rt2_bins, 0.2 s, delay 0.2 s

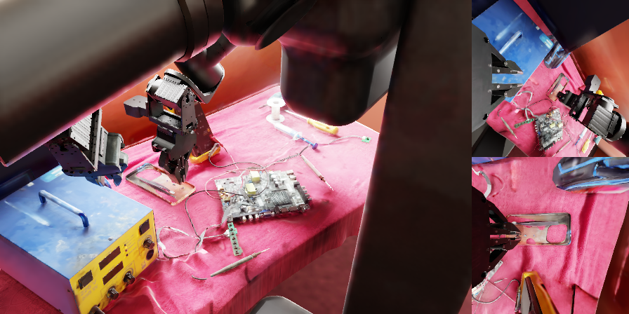R 382 -49 35, 0 -1 -100, 1 -100 1, 5. L 318 169 200, 32 -39 -86, -76 -65 1, 20. Camera -231 518 677, 50 -64 -58, -79 -62 0

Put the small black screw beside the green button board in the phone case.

0 128 128 125 128 128 128 255 128 128 128 128 128 128 207
